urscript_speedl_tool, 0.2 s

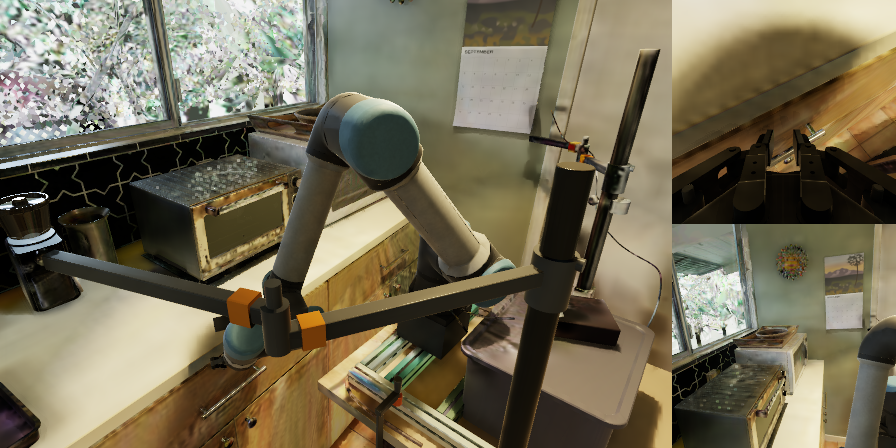R -230 699 730, -25 77 59, 92 0 39, 22. Camera 642, 0 42 91, 100 0 0

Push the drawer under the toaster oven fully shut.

speedl(in_tool([0.005, -0.005, 0.004, 0.00, 0.00, 0.00]), a=5)
rq_move(189)
